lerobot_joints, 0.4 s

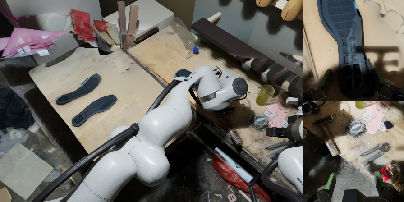R joints 22 -42 -35 -155 -28 136 10, 420 -391 296, 34 0 -94, 0 -100 0, 74. L joints -34 64 -10 -52 41 122 -89, 699 -160 76, 41 20 -89, 52 -85 5, 77. Camera -4 43 1206, 49 5 -87, 10 -99 0
{"right_j1.pos": 21.9, "right_j2.pos": -42.3, "right_j3.pos": -34.8, "right_j4.pos": -155.0, "right_j5.pos": -28.2, "right_j6.pos": 135.8, "right_j7.pos": 9.9, "right_grip.pos": 86, "left_j1.pos": -34.3, "left_j2.pos": 64.4, "left_j3.pos": -10.2, "left_j4.pos": -52.0, "left_j5.pos": 40.6, "left_j6.pos": 122.0, "left_j7.pos": -88.6, "left_grip.pos": 89}

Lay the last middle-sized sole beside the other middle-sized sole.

{"right_j1.pos": 21.9, "right_j2.pos": -42.3, "right_j3.pos": -34.8, "right_j4.pos": -155.0, "right_j5.pos": -28.2, "right_j6.pos": 135.8, "right_j7.pos": 9.9, "right_grip.pos": 86, "left_j1.pos": -34.4, "left_j2.pos": 64.2, "left_j3.pos": -10.3, "left_j4.pos": -52.3, "left_j5.pos": 40.7, "left_j6.pos": 122.0, "left_j7.pos": -88.7, "left_grip.pos": 43}
